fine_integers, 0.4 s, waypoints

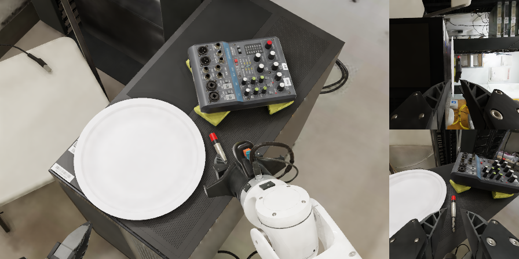R 436 -120 49, 75 12 -65, 18 -98 2, 28. L 359 162 28, 76 -65 -2, 2 -1 100, 20. Camera 111 16 902, 42 -9 -90, -21 -98 0
43633,-12029,4921,-27877,-2683,-12954,2752,35921,16224,2796,14829,6810,6612,1963

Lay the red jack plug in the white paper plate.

43642,-12042,4929,-27880,-2673,-12953,2683,34767,17087,5779,14761,6741,6579,4990
